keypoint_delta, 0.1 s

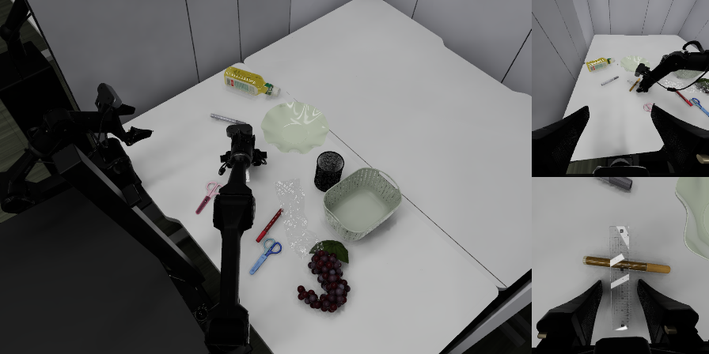R -74 1243 906, -5 92 39, 99 1 11, 56. L -358 1002 871, 71 53 47, 56 -3 -83, 100. Camera 1259, 0 83 56, 100 0 0

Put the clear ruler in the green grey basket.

R500500499542501505458501496
